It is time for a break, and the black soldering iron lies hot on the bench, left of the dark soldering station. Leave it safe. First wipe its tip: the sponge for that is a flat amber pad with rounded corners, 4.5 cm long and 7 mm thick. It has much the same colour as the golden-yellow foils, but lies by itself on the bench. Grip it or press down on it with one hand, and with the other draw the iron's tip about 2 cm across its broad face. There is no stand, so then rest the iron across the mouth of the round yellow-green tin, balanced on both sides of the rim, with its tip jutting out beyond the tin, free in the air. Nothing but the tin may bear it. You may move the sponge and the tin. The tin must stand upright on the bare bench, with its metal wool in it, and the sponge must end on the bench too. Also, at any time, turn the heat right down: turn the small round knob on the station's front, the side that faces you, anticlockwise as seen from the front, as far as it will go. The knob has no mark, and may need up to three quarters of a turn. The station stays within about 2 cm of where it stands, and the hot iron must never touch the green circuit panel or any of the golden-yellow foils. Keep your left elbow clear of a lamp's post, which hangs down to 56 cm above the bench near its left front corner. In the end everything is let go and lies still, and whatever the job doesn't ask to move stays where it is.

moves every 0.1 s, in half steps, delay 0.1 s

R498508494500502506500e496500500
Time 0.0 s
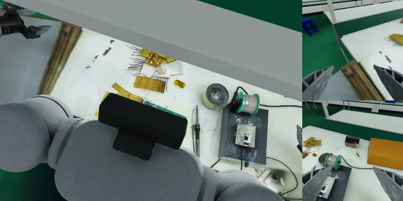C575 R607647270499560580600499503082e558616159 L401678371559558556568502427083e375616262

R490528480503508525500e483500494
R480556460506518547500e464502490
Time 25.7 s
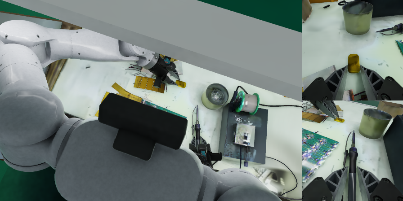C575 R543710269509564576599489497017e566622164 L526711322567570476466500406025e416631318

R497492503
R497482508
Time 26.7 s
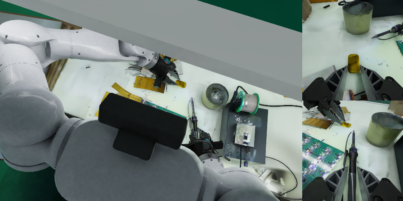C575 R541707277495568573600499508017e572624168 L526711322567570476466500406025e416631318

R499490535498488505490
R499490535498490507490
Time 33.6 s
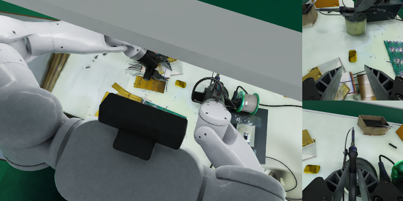C575 R557691310530571563594488469016e582653204 L516700325566571476466499406044e406624316

R508498503501506497490 L495490504
R510498503501506497490e473520496 L495490504
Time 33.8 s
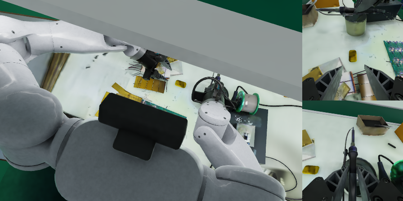C575 R557691310531571563594487468016e582654204 L516700325566571476466499406044e406624316

R506498504501506497490e470522495 L495492504
R507500502499508498490 L498490505
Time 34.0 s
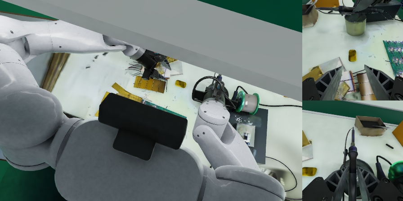C575 R559690310533570563593486467016e580655204 L515700325566571476466499406044e406623315

R507498502501506497490 L498490505
R505496502501506497490 L496490506
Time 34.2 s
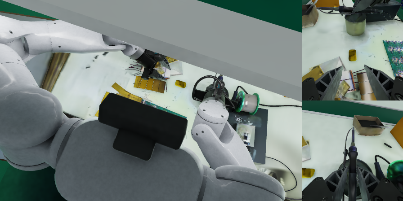C575 R559691310535571561592485464016e577657204 L515699325566571476466499406044e405623315

R505498502e479512495 L497492503
Re483510494 L500494504
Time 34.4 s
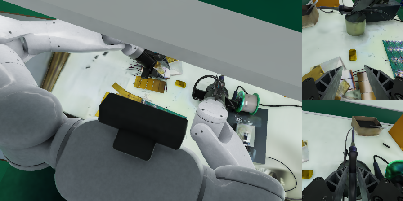C575 R560690311538570561591484462016e576658204 L514699325566571476466499406044e405623315

L501494504
L501494504
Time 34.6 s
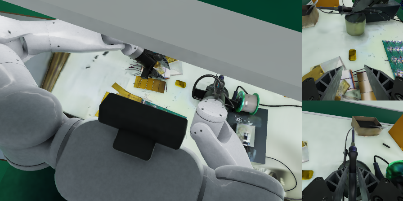C575 R560690311538570561591484462016e575659204 L514699325566571476466499406044e405623315

L501494504
L501496504
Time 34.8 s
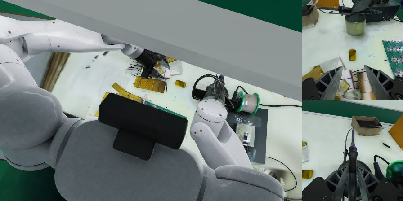C575 R560690311538570561591484462016e575659204 L514698325566571476466499406044e405623315

hold
hold
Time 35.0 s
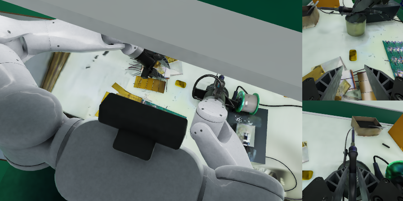C575 R560690311538570561591484462016e575659204 L514698326566571476466500406044e405623315

hold
R506510500
R511522500503502501490
R511518500
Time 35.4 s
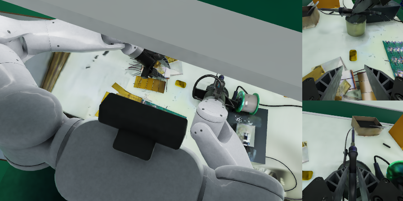C575 R561691311538570561591485461016e575659204 L514698326566571476466500406044e405623315

R506514498
R502510499e487504490
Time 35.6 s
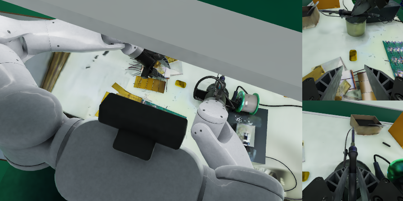C575 R562693311538569561591485461016e575658203 L514698326566571476466500406044e405623315

R499510498e485504489
R499510496
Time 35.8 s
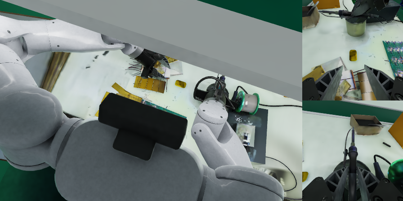C575 R562694311538569561591485461016e574658202 L514698326566571476466500406044e405623315

R499504498
hold
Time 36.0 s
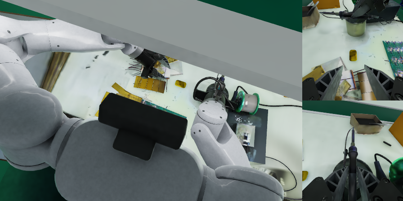C575 R562694311538569561591485461016e574659202 L514698326566571476466500406044e405623315

R500502500500500500524
R500502500500500500524
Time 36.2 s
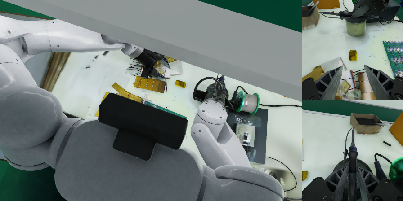C575 R562695311538569561591485461018e574659202 L514698326566571476466500406044e405623315

R500502500500500500519
hold
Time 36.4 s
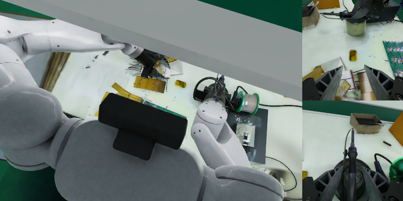C575 R562695311538569561591485461038e574659202 L514698326566571476466500406044e405623315

hold
hold
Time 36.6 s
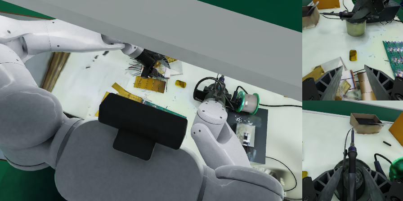C575 R562695311538569561591485461039e574659202 L514698326566571476466500406044e405623315

hold
R498488501
R500476500
R500466500
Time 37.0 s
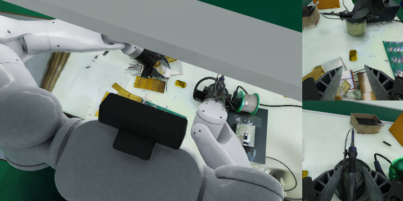C575 R562694311538569561591485461039e574659202 L514698326566571476466500406044e405623315

R501474502
R497476510504500500500
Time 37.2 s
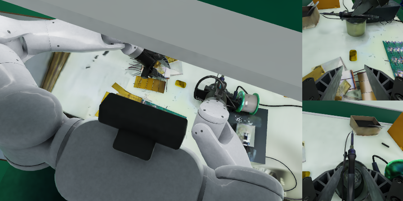C575 R562691311538569561591485461039e573659202 L514698326566571476466500406044e405623315

R497474514506500498500
R495470515506500498500e484514508
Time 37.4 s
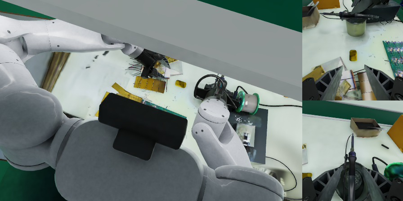C575 R561689312538568562591485461039e573660203 L514698326566571476466500406044e405623315

R493472516506498498500e484514508
R495472515506500500500
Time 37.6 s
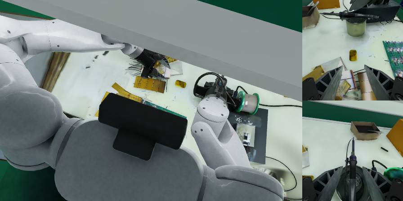C575 R561686313539567563591485461039e572661204 L514698326566571476466500406044e405623315

R496470517507500497500
R496470517507500497500
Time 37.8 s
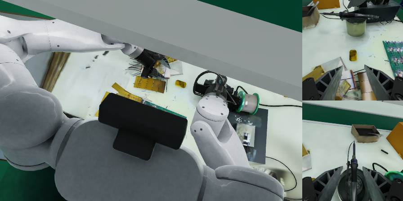C575 R560684314538566564591485461039e571661204 L514698326566571476466500406044e405623315

R492476514
R497486508
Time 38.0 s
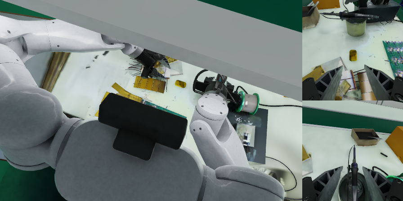C575 R560681316540564566591485461039e570662206 L514698326566571476466500406044e405623315

R497494503
hold
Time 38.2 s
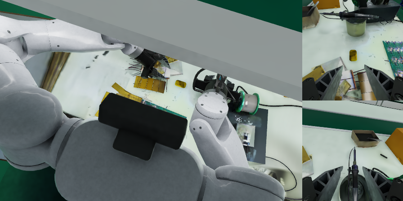C575 R560680317540563567591485460039e569663207 L514698326566571476466500406044e405623315

hold
hold
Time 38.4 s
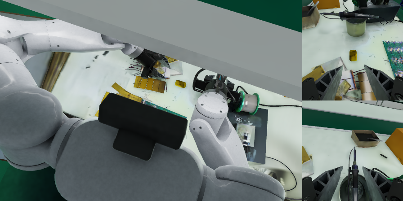C575 R560680317539563567591485461039e569663207 L514698326566571476466500406044e405623315

hold
hold
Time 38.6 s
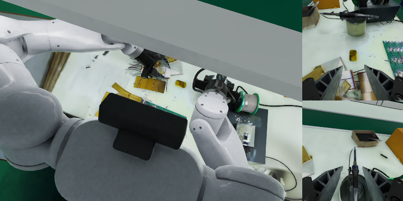C575 R560680317539563567591485461039e569663207 L514698326566571476466500406044e405623315

hold
hold
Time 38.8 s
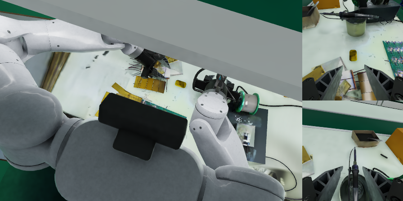C575 R560680317539563567591485461039e569663207 L514698326566571476466500406044e405623315

hold
hold
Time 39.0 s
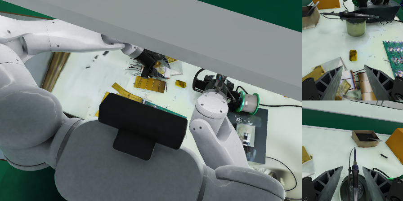C575 R560680317539563567591485461039e569663207 L514698326566571476466500406044e405623315

hold
hold
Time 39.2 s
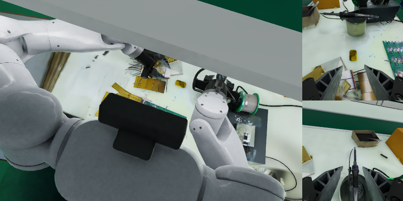C575 R560680317539563567591485461039e569663207 L514698326566571476466500406044e405623315

hold
hold
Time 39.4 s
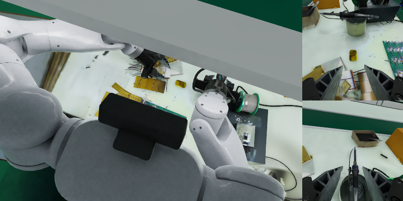C575 R560680317539563567591485461039e569663207 L514698326566571476466500406044e405623315

done
